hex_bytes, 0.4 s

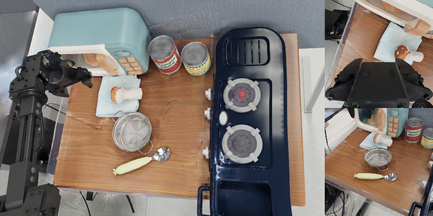R -365 600 287, -9 98 15, 95 4 31, 48. Camera 741, -25 91 33, 97 26 0

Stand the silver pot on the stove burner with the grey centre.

5EE82D8F272F73E7C5619
